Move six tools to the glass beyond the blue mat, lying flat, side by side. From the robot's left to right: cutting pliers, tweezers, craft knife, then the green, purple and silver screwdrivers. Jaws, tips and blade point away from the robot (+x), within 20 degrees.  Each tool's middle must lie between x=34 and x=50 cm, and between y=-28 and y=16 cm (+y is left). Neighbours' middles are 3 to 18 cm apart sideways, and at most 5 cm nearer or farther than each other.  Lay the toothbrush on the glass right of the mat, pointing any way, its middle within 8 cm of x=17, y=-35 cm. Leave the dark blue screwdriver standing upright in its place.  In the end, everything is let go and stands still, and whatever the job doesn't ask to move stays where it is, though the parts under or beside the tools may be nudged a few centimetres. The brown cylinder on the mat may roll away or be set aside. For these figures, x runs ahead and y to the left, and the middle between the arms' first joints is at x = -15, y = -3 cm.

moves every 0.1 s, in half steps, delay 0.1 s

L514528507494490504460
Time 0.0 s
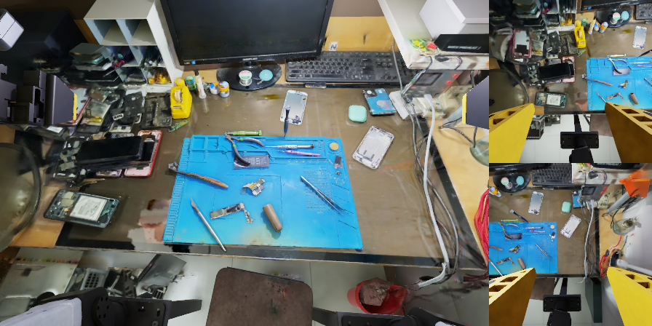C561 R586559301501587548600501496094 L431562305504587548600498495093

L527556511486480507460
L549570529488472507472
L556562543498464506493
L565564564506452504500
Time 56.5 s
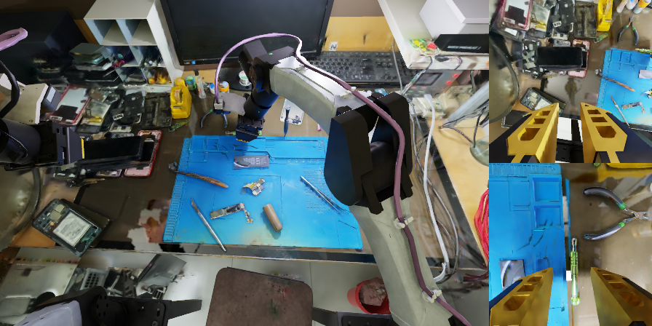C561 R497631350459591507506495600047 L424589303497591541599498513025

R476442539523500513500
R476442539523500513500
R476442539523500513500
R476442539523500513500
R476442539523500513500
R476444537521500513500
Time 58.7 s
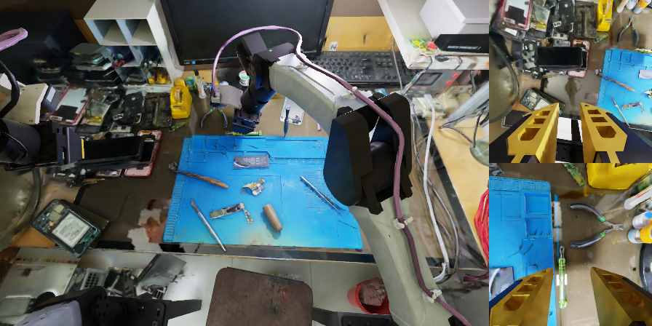C561 R494627354455588514506487599047 L424589303497591541599498513025

R500478500
R500480500
R500480500
R500480500
R500480500
R500480500
R500480500
R500480500
R500482500
R500486500
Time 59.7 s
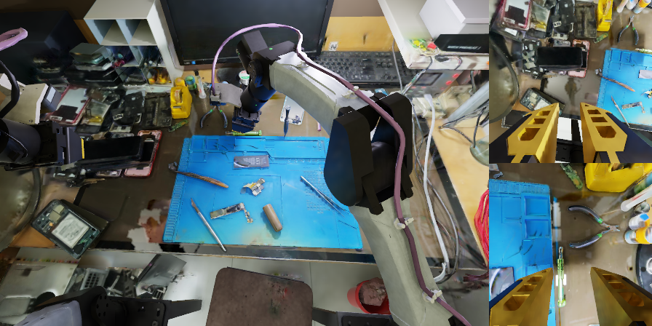C561 R494626355454588515506486599047 L424589303497591541599498513025

R500492498
R500494498
R500494498
R502516496496500500483
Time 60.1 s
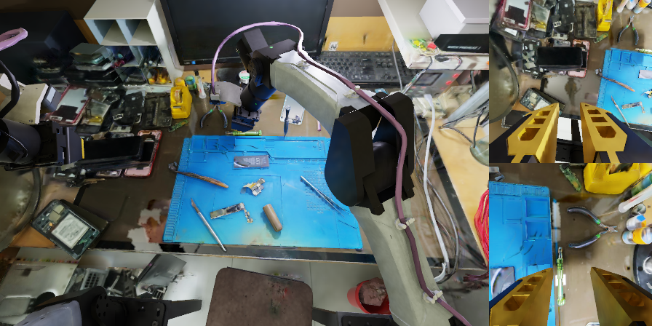C561 R494626355454588515506486599047 L424589303497591541599498513025

R502536494494500498483
R502554492490500495490
R505572488486500495500
R505580488486500493500
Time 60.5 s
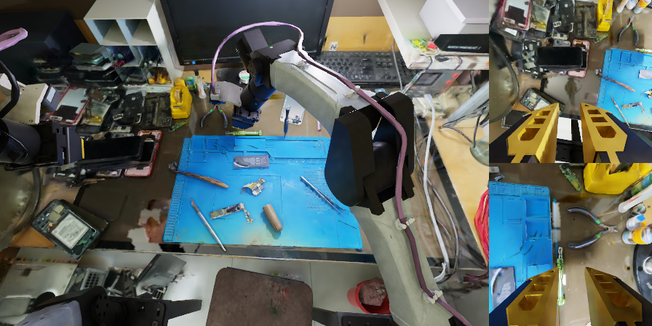C561 R494626355454588515506486599031 L424589303497591541599498513025

R507588486484500493500
R507586486484500493500
R507586486484500493500
R507584486484500493500
R507584486484500493500
R507582486484500493500
R507582486484500493500
R505582486484500493500
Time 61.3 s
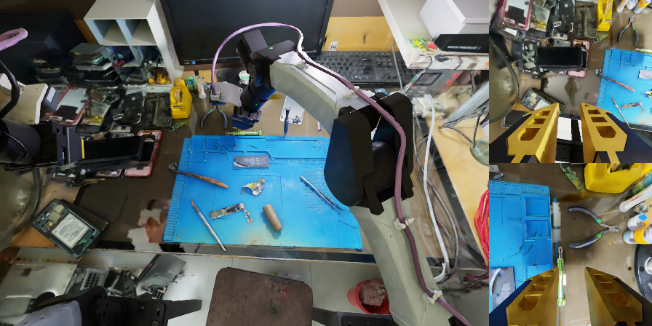C561 R494626355454588515506486599031 L424589303497591541599498513025

R505580486486500493500
R505578486486500493500
R505578488486500493500
R507578486486500493500
R507578486486500493500
R507578486486500493500
R505578486486500493500
R507578486486500493500
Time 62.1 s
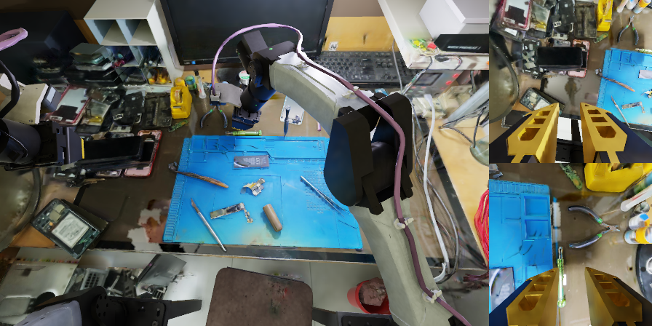C561 R494627355454588515506486599031 L424589303497591541599498513025

R507574486486500493500
R507566486486500495500
R505560488488500495500
R505560488488500495500
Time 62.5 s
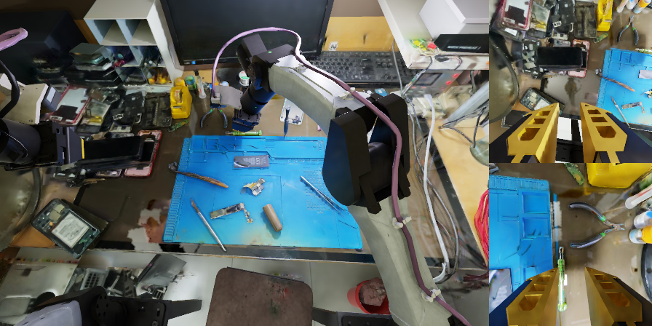C561 R494629354455588514506487599031 L424589303497591541599498513025

R505560488488500495500
R505560488488500495500
R505558488488500495500
R505552488490500495500
R504532492494500498500
R502512494
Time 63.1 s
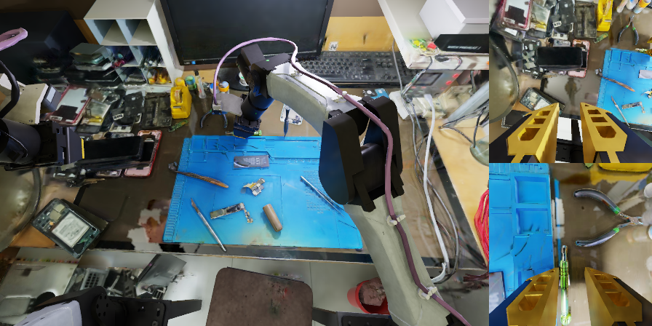C561 R494635354456589511506491599031 L424589303497591541599498513025

R502510494
R502510492
R504510492
R504508492
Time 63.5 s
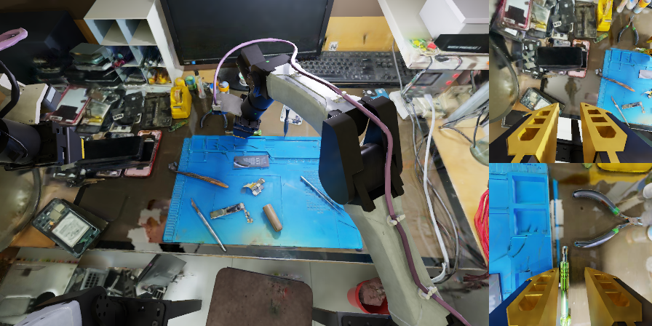C561 R494635354456589512506490599031 L424589303497591541599498513025

R505508490
R505508490
R505508490
R505508490
R505508490
R502510494
R502510496
R500512498496500500493
R500512498496500500493
R500510498496500500493
